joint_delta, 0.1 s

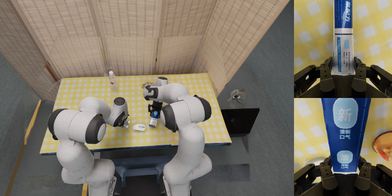R joints 16 19 -4 -126 15 121 -30, 434 -126 78, -42 12 -90, -27 -96 -1, 52. L joints 3 6 -19 -155 11 161 -142, 387 120 60, 2 2 -100, 94 -35 1, 44. Camera -147 -16 1242, 54 -4 -84, -3 -100 2

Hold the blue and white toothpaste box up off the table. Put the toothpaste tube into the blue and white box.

R490448485476502480537499 L505414482492431428681460
